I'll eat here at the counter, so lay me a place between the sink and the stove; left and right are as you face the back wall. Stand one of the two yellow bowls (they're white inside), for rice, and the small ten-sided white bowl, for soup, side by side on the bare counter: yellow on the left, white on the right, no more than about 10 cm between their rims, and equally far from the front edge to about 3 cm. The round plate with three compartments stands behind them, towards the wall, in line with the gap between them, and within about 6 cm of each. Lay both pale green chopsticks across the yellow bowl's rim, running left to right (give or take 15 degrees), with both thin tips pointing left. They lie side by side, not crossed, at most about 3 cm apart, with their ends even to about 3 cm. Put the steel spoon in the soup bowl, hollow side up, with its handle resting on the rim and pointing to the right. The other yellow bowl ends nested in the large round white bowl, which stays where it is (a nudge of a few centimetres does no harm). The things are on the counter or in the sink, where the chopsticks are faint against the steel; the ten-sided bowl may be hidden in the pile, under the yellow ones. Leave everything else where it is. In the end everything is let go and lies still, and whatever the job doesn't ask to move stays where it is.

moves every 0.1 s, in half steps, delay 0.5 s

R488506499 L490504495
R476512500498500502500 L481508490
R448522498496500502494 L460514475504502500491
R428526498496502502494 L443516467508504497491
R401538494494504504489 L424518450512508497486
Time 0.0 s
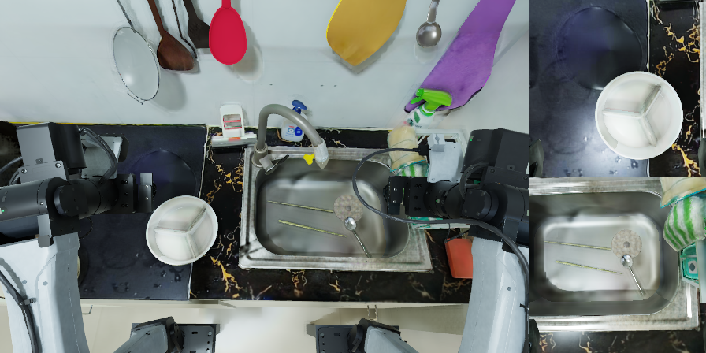C565 R570636304501588547600500499098 L431637307501588548600500499098

R387546493495508506492 L415520443516514497490
R379554492493510509489 L409526439518518499484
R377556494491514509492 L409526443520524500489
R377558496489516509489 L407526447522526500484
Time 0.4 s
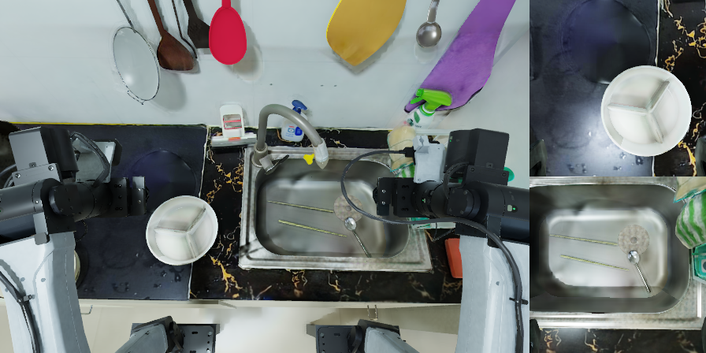C565 R562641304497590543600502503094 L424642303499589546600499504090

R376564500485516509493 L402530452520528500489
R373568498481516512490 L402536454520528498485
R371566499481514512492 L404534454520526500490
R369566497481512514489 L415520463520522504489
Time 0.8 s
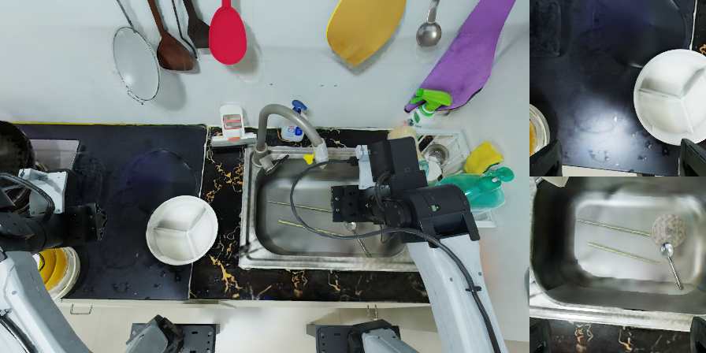C565 R539650303492592538599505509080 L405648291500588548599495510070

R365564497479508516492 L423506472521520508493
R361560497478506520490 L443492485519518512494
R353552498476504522493 L457486493517514513500
R350544500478504526490 L476480502515510511500
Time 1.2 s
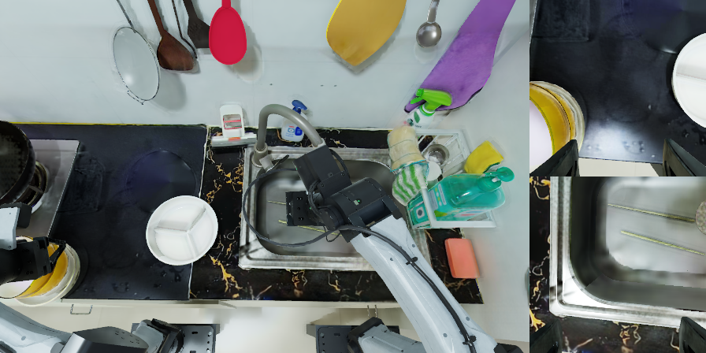C565 R517661302488595529599510507066 L386657279506585552599489507049

R348540501476502528493 L485476507513508509500
R365534499478502526492 L491476509511506507500
R379528498478500524495 L491478509510504505500
R409512497484502519500 L493480509508502505500
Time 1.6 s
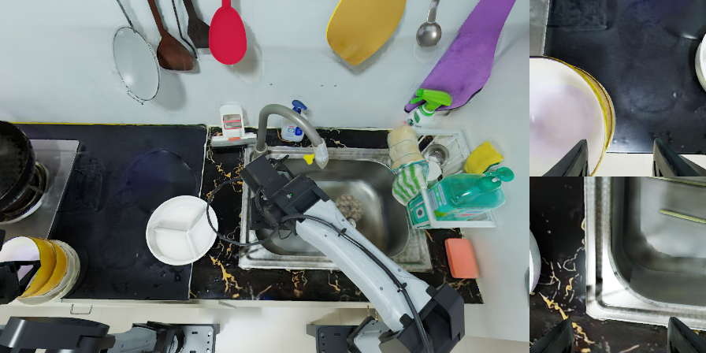C565 R495676301484598516599515505054 L376662274509583555599489501040

R430500500489500517500 L491480509508502505500
R454488502495502512500 L493482507508502503500
R466484505499500510500 L496488504
R474484506501500510500 L498496502
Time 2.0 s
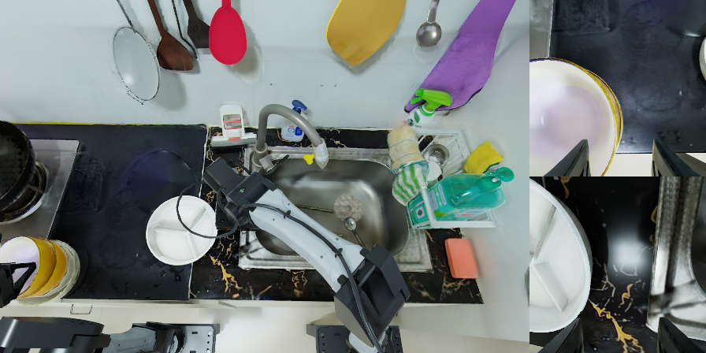C565 R475686301476597503597524502043 L376661274509582556600491498040

R478486506503500508500
R480486504502500506500
R482486503
R484488503
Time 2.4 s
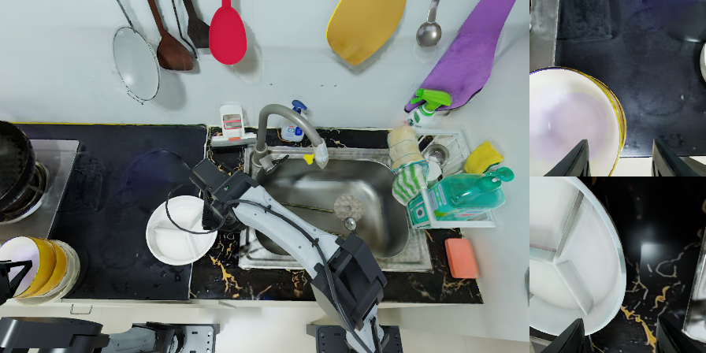C565 R469687300472596498596528500043 L374659275508580559600492497040

R492494503
hold
hold
hold
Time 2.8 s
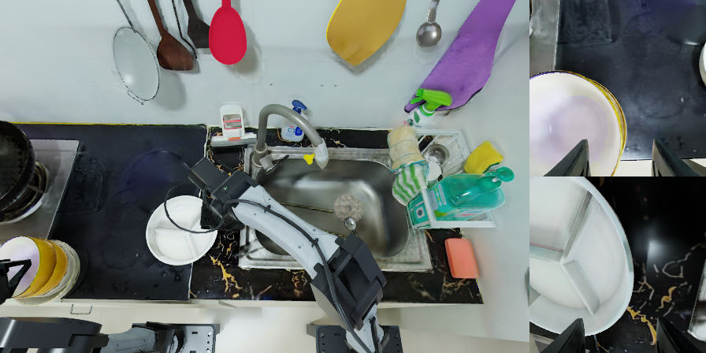C565 R467686300470595499595530500043 L374658275508580560600492496040

hold
R500510500 L502508500
R500522500 L502516498500498502500
R502550500 L504536498500498504500
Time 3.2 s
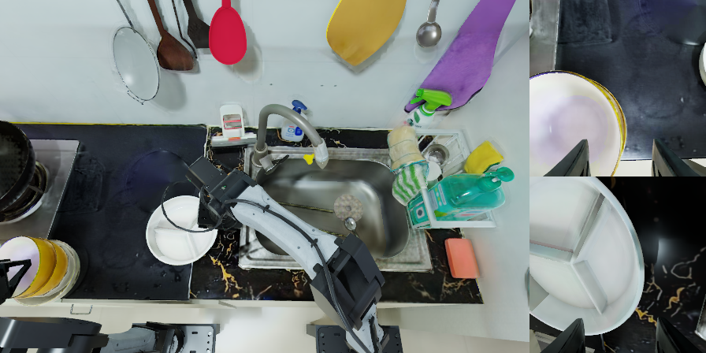C565 R466686301469595499595531501043 L374658275508580560600492496040

R509578493 L510556497502498504500
R515596487493500493500 L518564501
R517598485491500491500 L520562504
R515576485493500493500 L521554508
R515558485494500495500 L521550510
R515538485496500494500 L521534508
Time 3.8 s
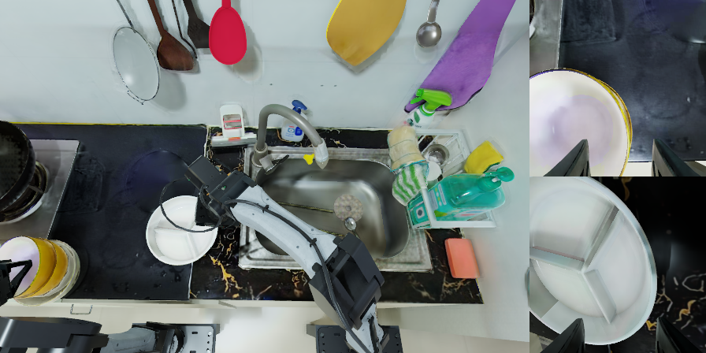C565 R463689303465594503594535502043 L373664275507580560600494497040

R515526485496500494500 L521524508
R515522485496500494492 L519510508
R515522487496500494492 L519504508
R515522487496500494490 L517500509500500502494
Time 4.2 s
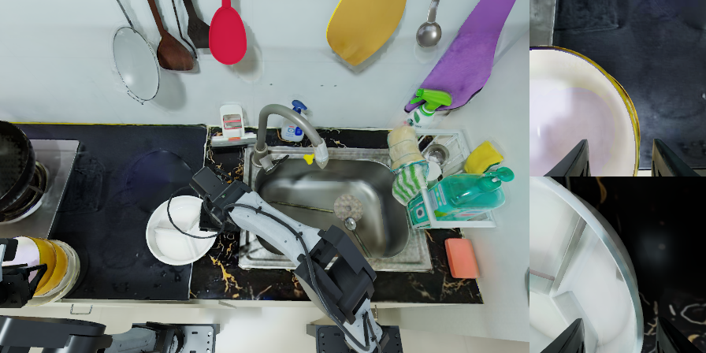C565 R464700303466594501594534501043 L373675275505579560600496497040

R515522487496500494494 L517500507500500502494
R513518491496500496492 L517500507500500502492
R508510495498500498494 L517500507500500500494
R502504498500500500473 L512500505500500500492
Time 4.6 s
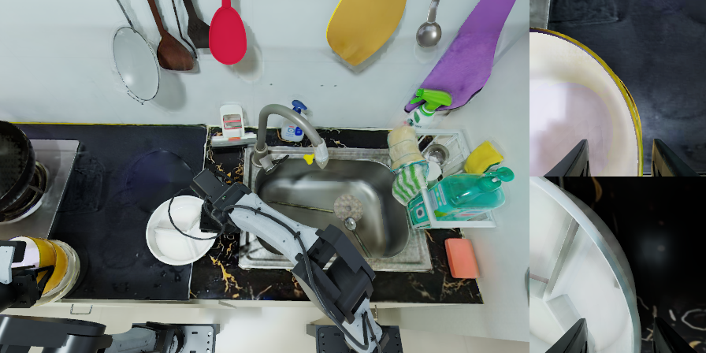C565 R464700302466594501594534501036 L374678275506579560600495498040

R502502500500500500475 L506500501500500500494
R491480509504500504493 L504502500500500500473
R483462517506500505495 L502502500500500500476
R480444522509500507495 L492482501500500504492
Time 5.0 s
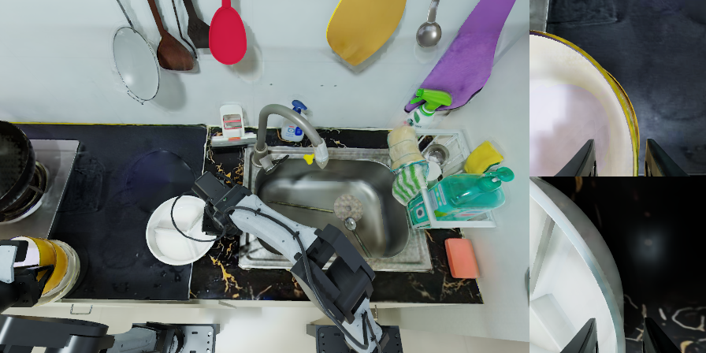C565 R465703301468595499595532500026 L375678276505579561600495498030

R476424524511500509495 L480464502501500510494
R474416522511498511495 L476444502501500512494
R470408523511498515495 L472428502503500514494
R477428512507498513495 L472416502503500516494
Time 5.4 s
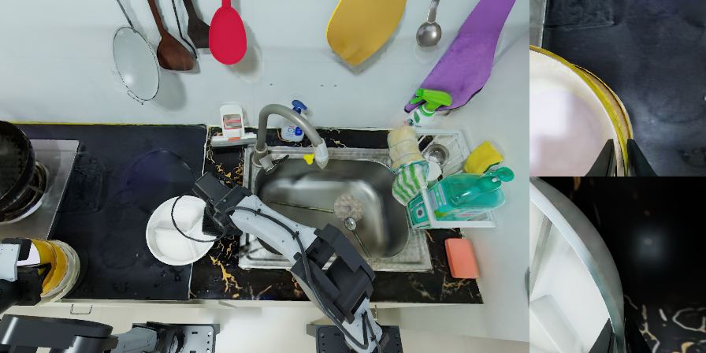C565 R465703301468595499595532500007 L375678277505579561600496498007

R488450501503498512495 L476412504505500516494
R486452501503498512495 L478416506505502516494
R482452503503498514495 L480422506505502514494
R482450503505498514495 L492450503505502508494
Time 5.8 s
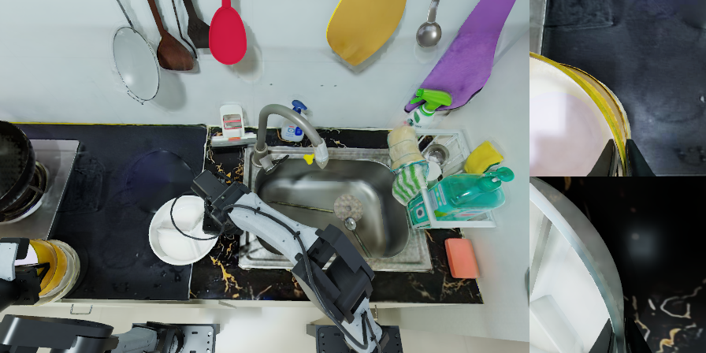C565 R467701301473596499596527499007 L376674276506580560600494498007

R480450506505498516495 L502480502504502500494
R480450506505498516495 L502490502
R480450506505498516495 L498488502
R480450506505498514495 L494488502
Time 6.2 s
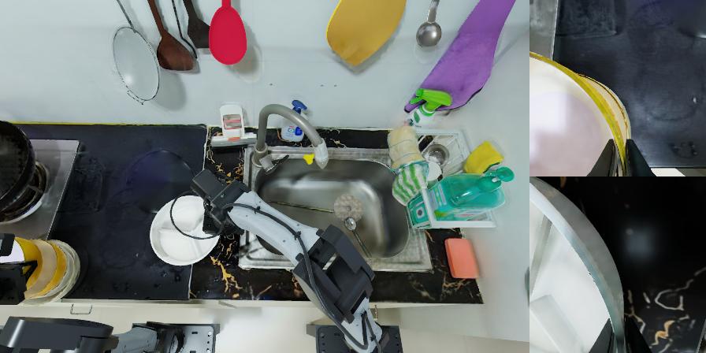C565 R468700300475597497597525499007 L375665276505580559600495499007

R480452506505498514495 L494488502
R483454507505498514495 L494488502
R485462507505498512495 L494488504504502504494
R487474507505498508495 L494488504504502504494
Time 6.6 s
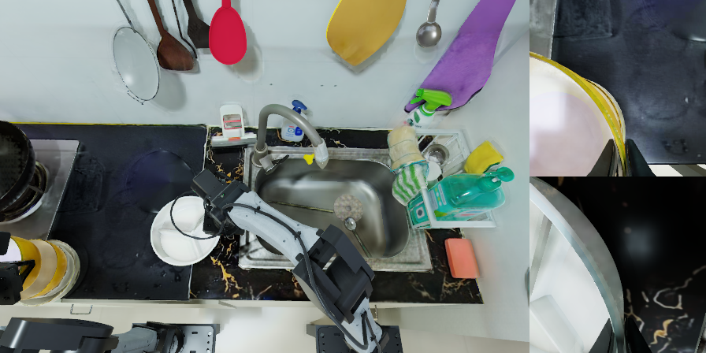C565 R468700300475597497597525499007 L376664276506580559600494499007

R493488507 L494488504504502504494
R496498504 L494488504504502504494
L492488505504502506494
L494492504
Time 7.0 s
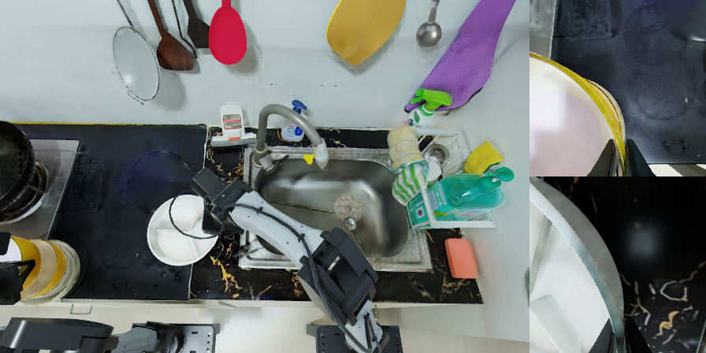C565 R467696300470596498596530499007 L376664276506580559600494499007

L498496502
R500504502
R502504502
R502504500
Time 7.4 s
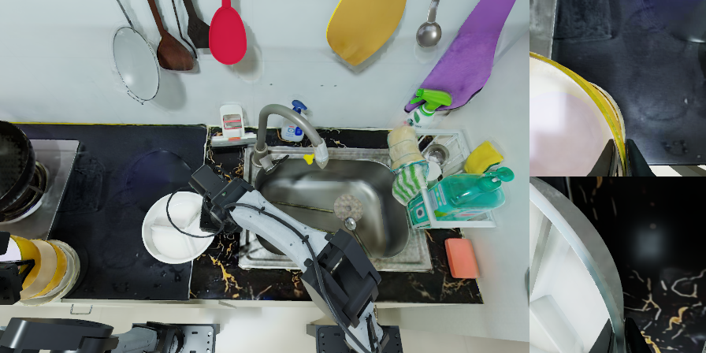C565 R466694300469595499595531500007 L376663276506580560600494498007

R502506500
R502506500
R502504500
R502504500
R501506510500506498495 L503496508499506506494
R502506522500510498495 L507494517499514512494
R500506548500522498495 L519488539496530524494
R500510568498532498495 L531482558495544537494
R503528584496542496495 L540476571492558545494
R511542585493546493495 L542476573490566549494
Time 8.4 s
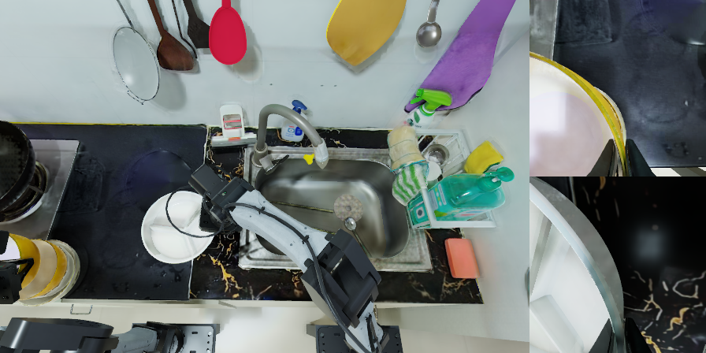C565 R465694301468595499595532501007 L376663276506579561600495497007

R510560553491536491495 L538496573487570539494
R508568519493524493495 L532514572485572533494
R504566500494514495495 L534566567483560509494
R505566490494510495495 L539618563477548488494
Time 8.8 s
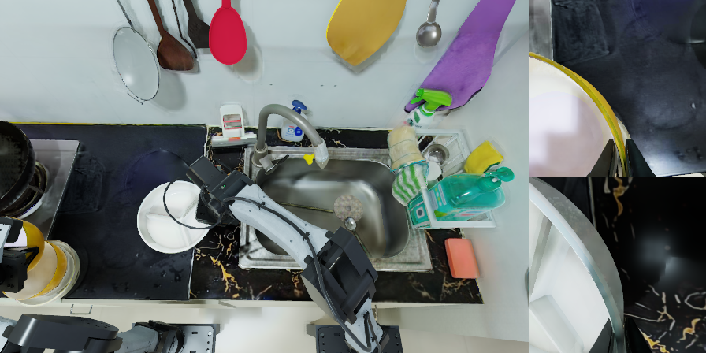C565 R463691309465594505593535493007 L379661286506580560597510477007

R514570479491508491495 L536644547476532478494
R514568477489506489495 L537650533476522476494
R514556481491504489495 L533638511480514480494
R513548487493504491495 L528626502485508483494
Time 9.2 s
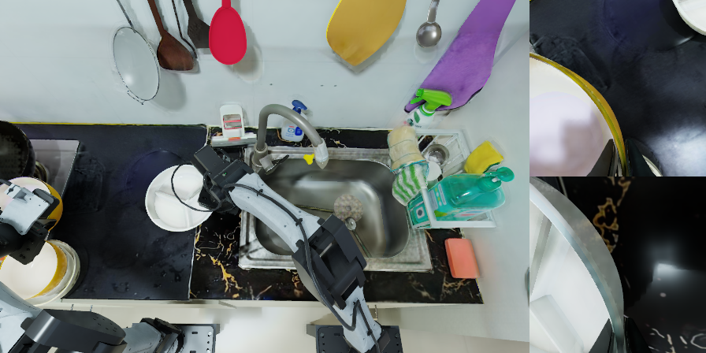C565 R463695317467594509592535480007 L386659298511583555580525446007

R513548487493504491495 L523610492487504487494
R513548487493504491495 L523600488487502489494
R513548487493504491537 L525586486487502489494
R513548487493504491537 L525576484489502489494
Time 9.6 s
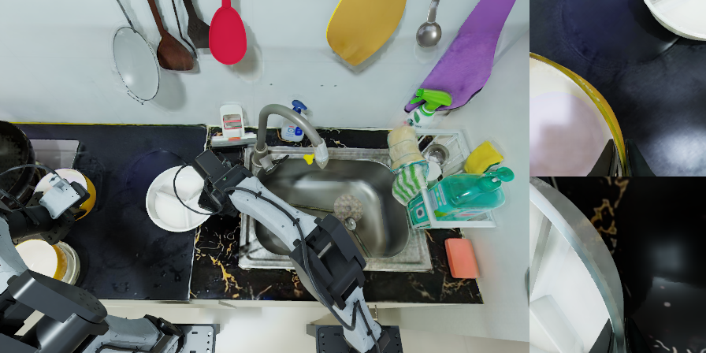C565 R462698316466594510591535479007 L390679308528585545569514430007

R519548484491504489523 L525564484489502491494
R523548482491504487500 L525556482489502491494
R519540488493502489500 L525546482489502491494
R513530493495502490500 L523540484489502491494
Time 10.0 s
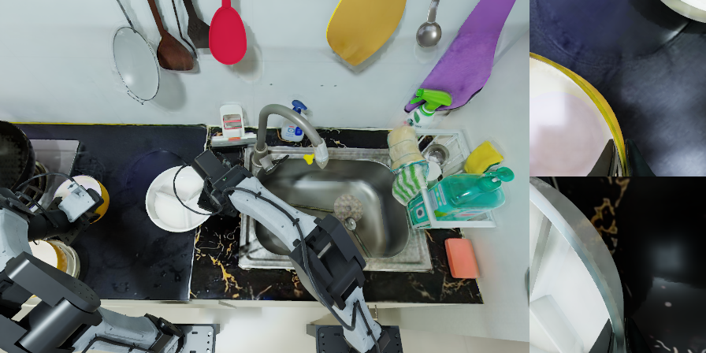C565 R461698317465593511591537479018 L391691309529585544569513429007

R510522495497500492500 L523538484489502491494
R508512497 L523536484489502491494
R506504500 L523536484489500491536
R504502502 L523536484489500491536
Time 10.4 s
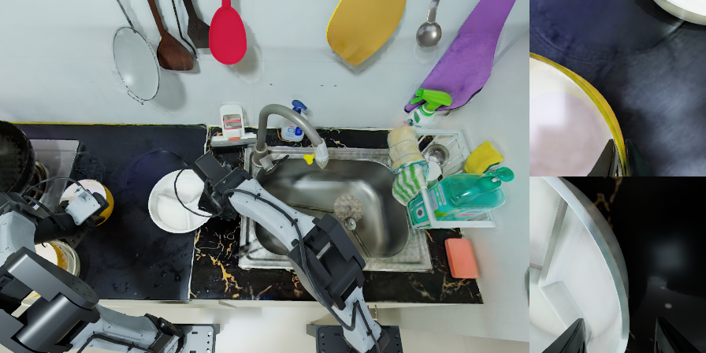C565 R462701315466594509591535477042 L391695309530585543569513428007

L521532484489500493522
L515528485489500493500
L507520489492500497500
L503512492494498499500
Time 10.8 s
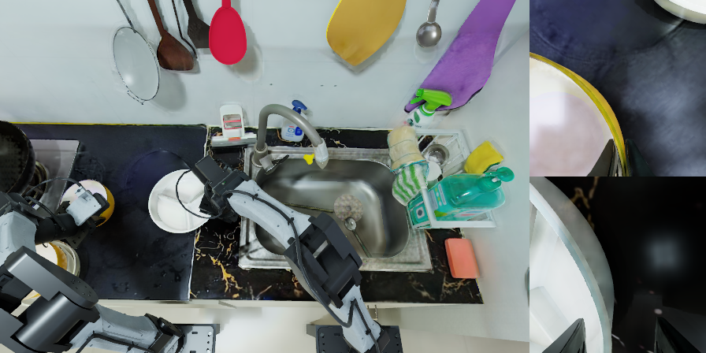C565 R463703314469595507592532476042 L391696309530585543569512428020

L501506494
L500504496
hold
hold
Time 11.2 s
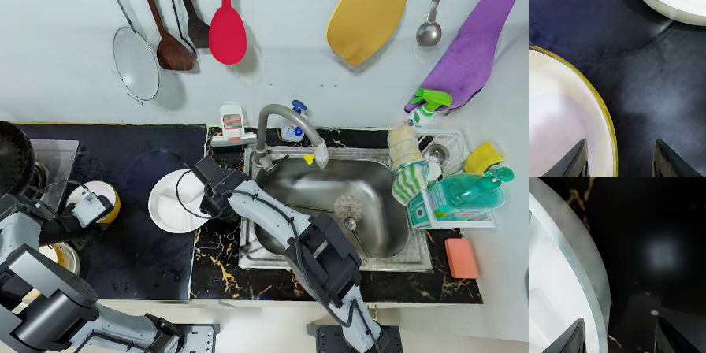C565 R463704314470595508592531476042 L394699308533585541568508427042

hold
hold
R493476509504500506500 L489480509504500504500
R485454517507500509500 L479460516507500507500
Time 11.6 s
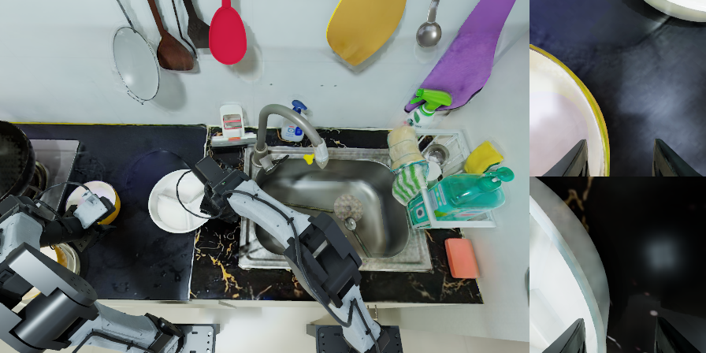C565 R464704314470595507592531476042 L394700307533586540568507427042

R489432517509500509500 L475436518509500509500
R492410519511500511500 L473416518511500511500
R503396512509500511500 L481400510509500511500
R513380507509500511500 L488388501509500509500
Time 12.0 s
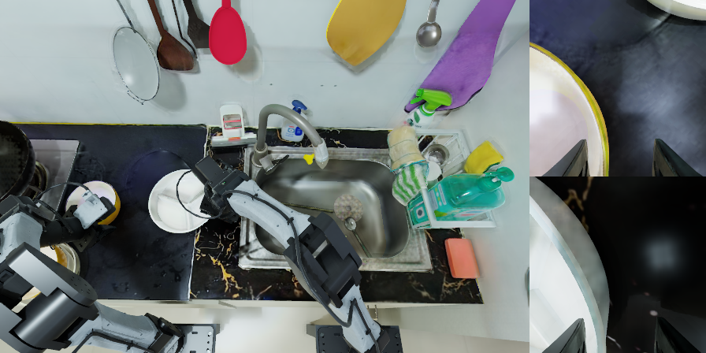C565 R464704314470595507592531476042 L394700307533586539569507428042

R534370501513496511500 L484376479505496514500
R556372499517494509500 L479376460499494516500
R601418490522486500500 L459404415488484523500
R639472477523478488500 L436434379478476530500
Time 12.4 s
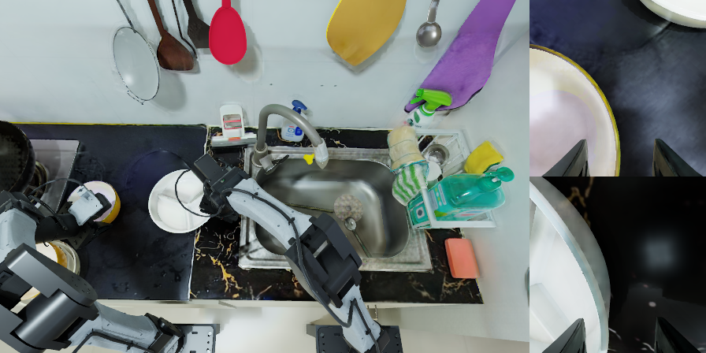C565 R465701313472596505593529476042 L393694307534586538569505428042

R657508477527472482500 L424450354471472537500
R657512485530468479500 L421454348467474541500
R656504489533466481494 L429456363469478539500
R654498491532464479494 L438460379473482536500
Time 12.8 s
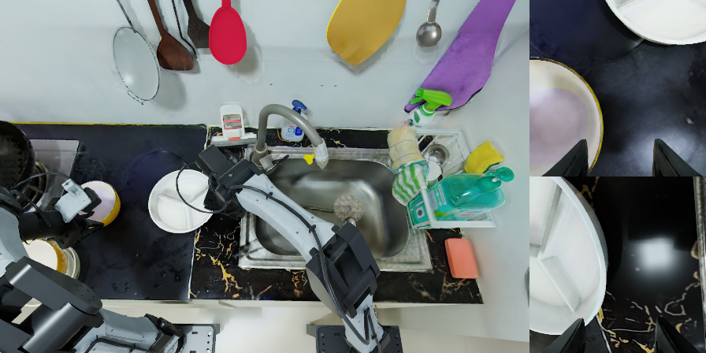C565 R473686311471595508593530479042 L394679301534588535571500430042

R654500495530462477495 L452464410480488530500
R652504495528462476500 L464464433486492525500
R654504497524460474500 L477468460492498519500
R654504497520460470500 L484470477495500514500
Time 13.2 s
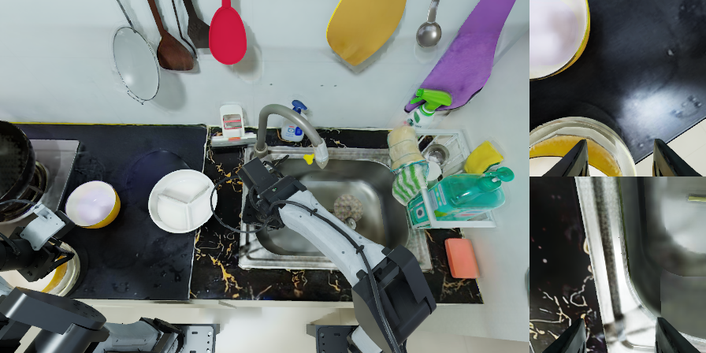C565 R500692306481597514598520494040 L383675278516596523582500443042

R653504503513458469495 L489470487499502514500
R653504505509458467495 L489470491501502512500
R653506507503458466500 L489470491503502512500
R653508507499458466500 L489470493503500512500
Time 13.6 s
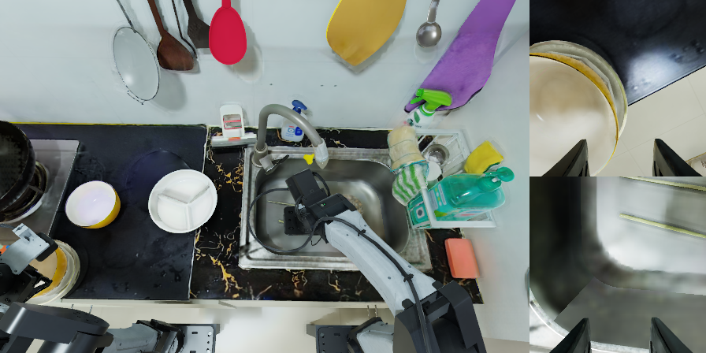C565 R527695303490597521599509509036 L377674266507599515586501449042

R640536513497460468500 L492472495503500512500
R628568516494462470500 L496480496501500508500
R589606509490470479500 L498492498
R556628501491476487500
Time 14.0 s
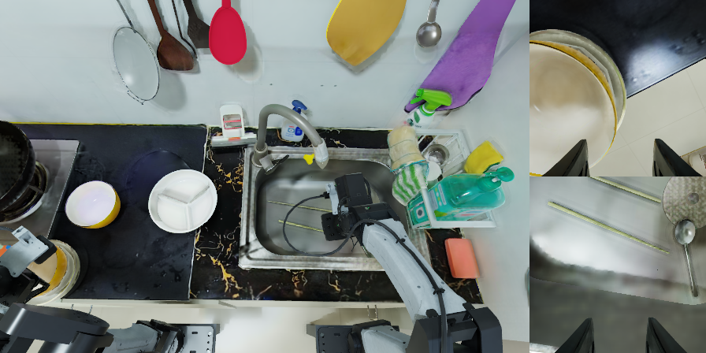C565 R554698304501598522597493523032 L377674265506599513586502449042

R528622498493484493500
R516608495494492497500
R510572497
R508548497
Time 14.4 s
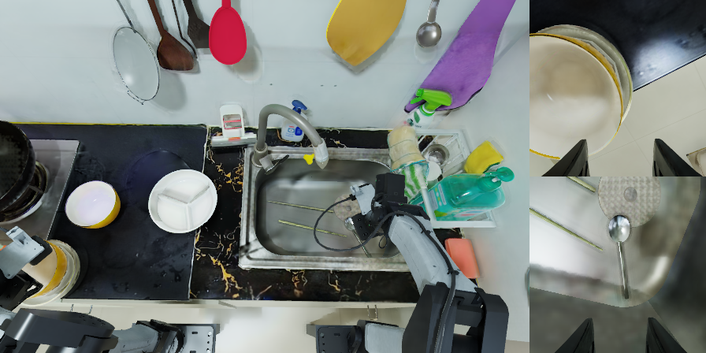C565 R576707308513597523591480536032 L375670265501599514585507448042

R506520500
R506506500
R506500500
R506500501
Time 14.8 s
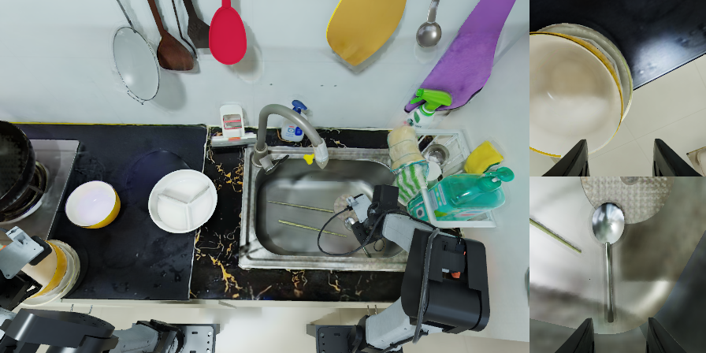C565 R579727308514597520587478543032 L375670265501599514585507448042

R506500501
R506498500
hold
hold
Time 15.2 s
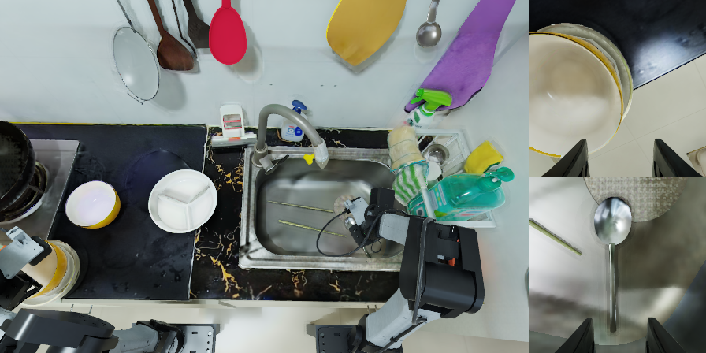C565 R579730308514597519587479544032 L375670265501599514585507448042

R500496504
R500496504
R500496504
R500496502
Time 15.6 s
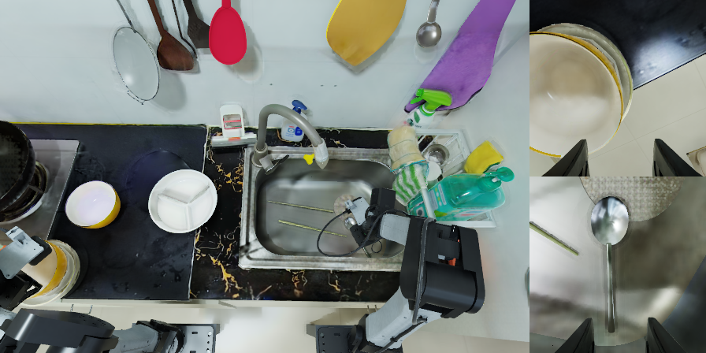C565 R580730308515597519588478543032 L375670265501599514585507448042

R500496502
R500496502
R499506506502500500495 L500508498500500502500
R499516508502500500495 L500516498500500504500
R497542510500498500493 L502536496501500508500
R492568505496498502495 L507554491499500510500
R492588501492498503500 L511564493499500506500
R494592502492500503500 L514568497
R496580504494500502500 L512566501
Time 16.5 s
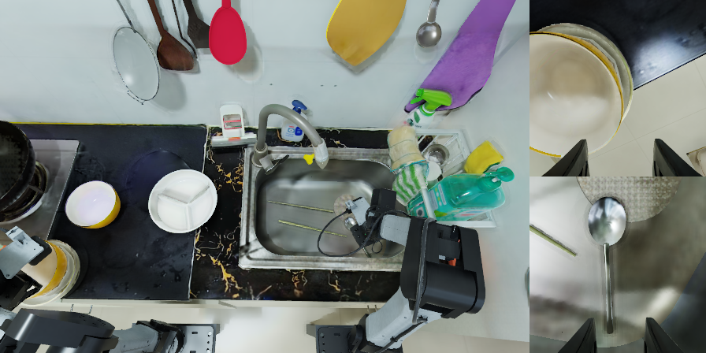C565 R581730310515596522587476542028 L374671265499599515585508448042

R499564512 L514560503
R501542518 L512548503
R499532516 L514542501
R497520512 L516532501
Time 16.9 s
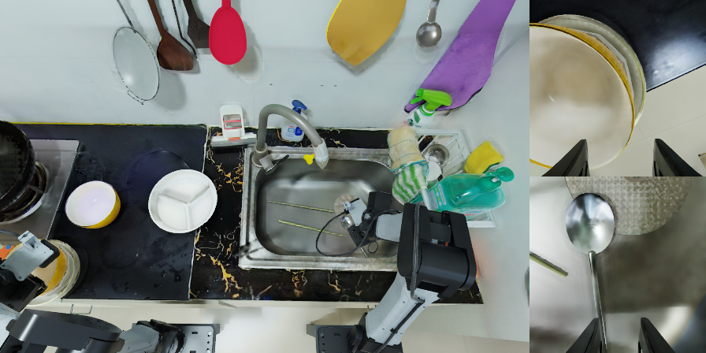C565 R581742310515597521588477543024 L373680265493599515585514449042

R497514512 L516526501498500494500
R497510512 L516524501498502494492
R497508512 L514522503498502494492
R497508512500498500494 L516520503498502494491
